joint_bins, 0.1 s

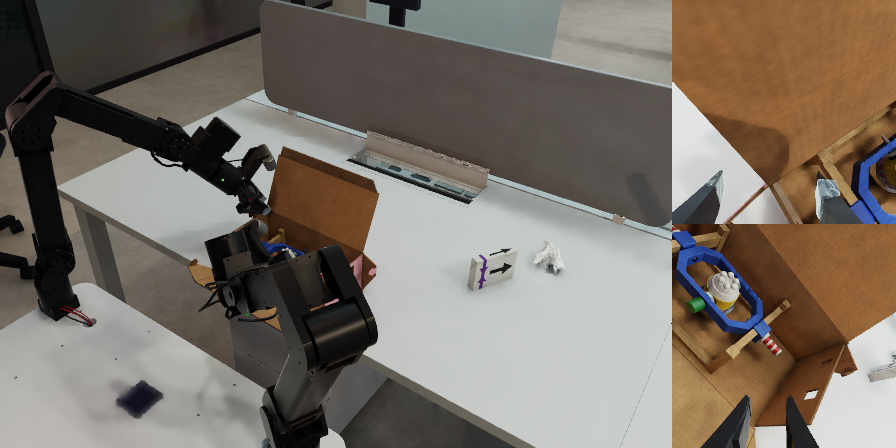R joints 65 65 26 0 46 -13, 233 -97 129, 87 20 -45, 46 -65 61, 21. L joints -24 95 59 -12 8 8, 392 105 115, 55 -40 -73, -57 -82 2, 53. Camera -411 -663 833, 67 48 -57, 58 -81 0

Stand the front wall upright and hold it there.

133 125 121 138 127 113 64 128 128 128 128 128 128 154
